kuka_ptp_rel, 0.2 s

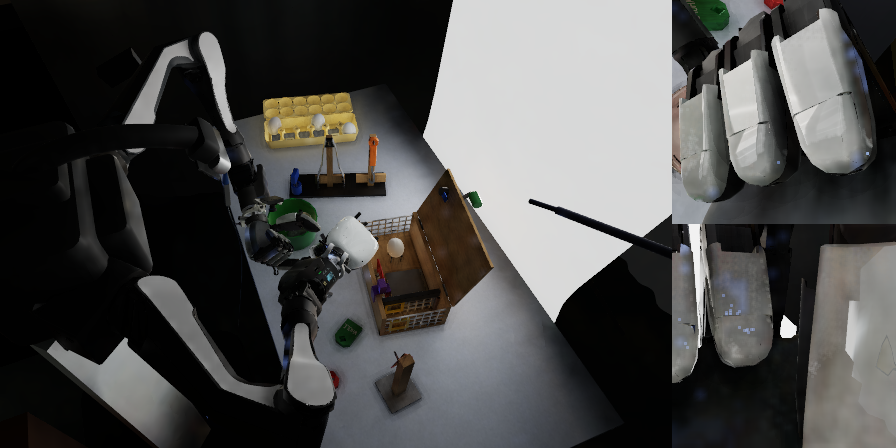R joints -34 -53 28 47 42 -82, 323 -12 161, -18 85 -50, -96 -26 -10, 12, tips 35 90 67, 35 52 72, 22 72 5, 35 72 -11, 51 70 -24. L joints 60 -65 48 -126 43 -10, 295 16 136, 87 -41 -29, -49 -79 -36, 56, tips 34 -113 75, 37 -31 77, 19 -71 12, 34 -70 -2, 41 -78 -26. Camera 122 -570 1023, 22 56 -80, 93 -37 0

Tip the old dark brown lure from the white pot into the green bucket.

R: GRIP(0.0)
L: PTP_REL {A1 -1.19, A2 -1.05, A3 1.56, A4 0.98, A5 -0.27, A6 -1.81}
L: GRIP(61.5)
